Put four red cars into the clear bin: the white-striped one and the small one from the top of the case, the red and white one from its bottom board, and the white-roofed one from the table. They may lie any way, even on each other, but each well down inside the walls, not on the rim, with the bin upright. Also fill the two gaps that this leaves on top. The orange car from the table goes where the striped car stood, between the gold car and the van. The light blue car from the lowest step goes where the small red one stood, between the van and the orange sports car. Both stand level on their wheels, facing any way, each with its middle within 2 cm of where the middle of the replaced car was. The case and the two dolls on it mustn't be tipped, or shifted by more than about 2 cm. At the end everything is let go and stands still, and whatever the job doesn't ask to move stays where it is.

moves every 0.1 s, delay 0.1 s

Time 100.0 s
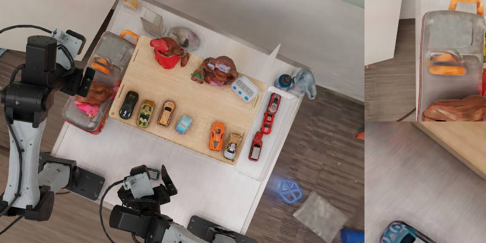C586 R478875238488571569593483534097 L440816303519589542592499461097

R501502493489467493464
R501502492489466494464
R501502490490465495483
R501502488490465496500
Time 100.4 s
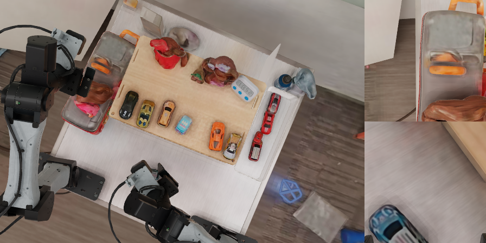C586 R481875239477578558580481557062 L440816303519589542592499461097

R502503486490464497500
R502503485491464498500
R501502483492465500500
R500501483493467501500
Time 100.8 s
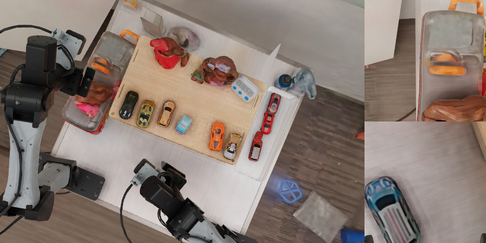C586 R485876238468585543561483578062 L440816303519589542592499461097

R498500485495471503500
R497498486496474504500
R497497487496477504500
R498497487496478504500
